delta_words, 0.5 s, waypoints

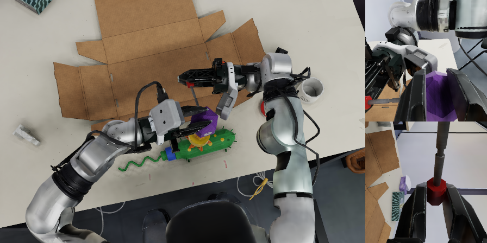R 2 716 298, -100 1 -4, -1 -100 0, 14. L 42 677 203, 94 21 28, 28 3 -96, 21. Camera 933, 0 96 27, 100 0 0

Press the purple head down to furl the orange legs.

R right 2 near 9 cw 1 close 14 L left 2 down 16 tipnear 3 tipleft 3 close 1
